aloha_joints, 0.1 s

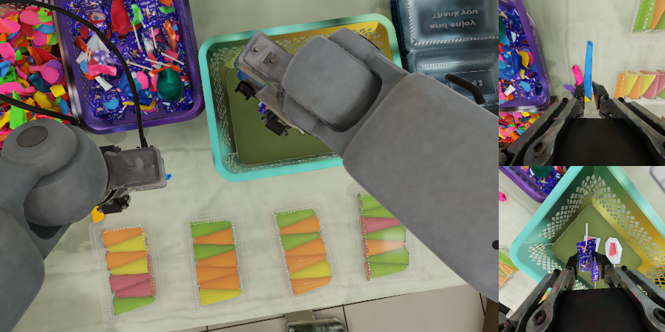R joints 41 85 -120 58 118 -41 -17, 640 -80 81, 15 9 -98, 71 -71 4, 31. L joints -39 -69 108 -69 -47 27 50, 572 177 66, 3 4 -100, -100 4 -3, 15. Camera 506 -12 783, 7 -1 -100, -19 -98 0
[-0.682, -1.196, 1.890, -1.201, -0.829, 0.472, 0.877, 0.15, 0.720, 1.483, -2.096, 1.019, 2.054, -0.708, -0.291, 0.30]

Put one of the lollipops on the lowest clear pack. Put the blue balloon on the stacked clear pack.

[-0.684, -1.196, 1.876, -1.212, -0.850, 0.506, 0.871, 0.00, 0.738, 1.485, -2.112, 1.027, 1.993, -0.698, -0.350, 0.00]
